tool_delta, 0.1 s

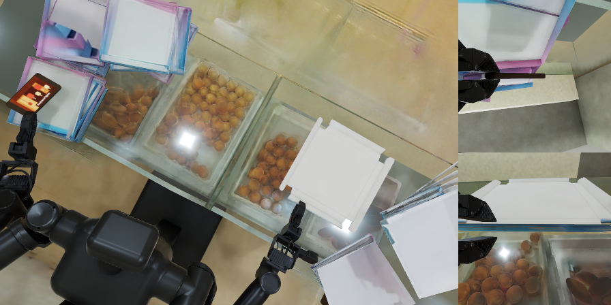R 300 1304 -163, 41 58 71, -28 82 -50, 24. L -704 1122 181, 1 27 96, 17 -95 26, 10. Camera 1325, 0 100 4, 100 0 0

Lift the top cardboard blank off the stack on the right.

R500499505499500500501 L496486505500500499490
